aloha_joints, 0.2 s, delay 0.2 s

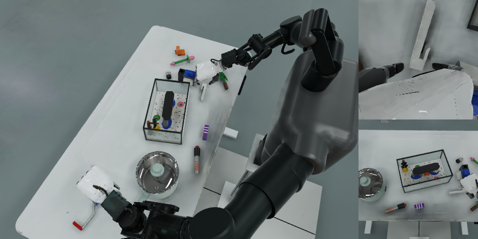R joints 23 -40 36 106 -128 28 -29, 356 -228 32, 0 0 -100, 90 44 0, 43, tips -29 93 192, -31 168 206, -32 117 142, -51 122 141, -69 129 139. L joints -91 66 37 -73 62 15 -21, 473 389 201, 26 -34 -90, 92 -19 34, 43, tips 11 92 200, 12 165 210, 20 115 147, 38 118 146, 56 125 146. Camera 148 525 1002, 21 -46 -86, -91 -41 0
[-1.580, 1.144, 0.652, -1.274, 1.076, 0.267, -0.373, 0.41, 0.011, 0.092, 0.200, 0.012, 0.165, 0.210, 0.020, 0.115, 0.147, 0.038, 0.118, 0.146, 0.056, 0.125, 0.146, 0.398, -0.695, 0.629, 1.846, -2.236, 0.480, -0.498, 0.42, -0.029, 0.093, 0.192, -0.031, 0.168, 0.206, -0.032, 0.117, 0.142, -0.051, 0.122, 0.141, -0.069, 0.129, 0.139]

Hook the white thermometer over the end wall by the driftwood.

[-1.580, 1.144, 0.652, -1.274, 1.076, 0.267, -0.373, 0.47, 0.011, 0.093, 0.200, 0.012, 0.164, 0.210, 0.020, 0.115, 0.147, 0.038, 0.118, 0.146, 0.056, 0.125, 0.146, 0.394, -0.685, 0.619, 1.827, -2.247, 0.466, -0.492, 0.39, -0.029, 0.093, 0.192, -0.031, 0.168, 0.206, -0.032, 0.117, 0.142, -0.051, 0.122, 0.141, -0.069, 0.129, 0.139]
